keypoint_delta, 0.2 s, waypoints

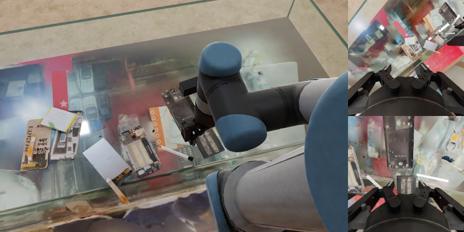R 82 684 378, 0 100 0, 92 0 40, 72. L -398 392 370, 0 100 -1, 88 0 -47, 85. Camera 701, 0 84 54, 100 0 0

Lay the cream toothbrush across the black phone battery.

R501492501498500496506500500 L500500500
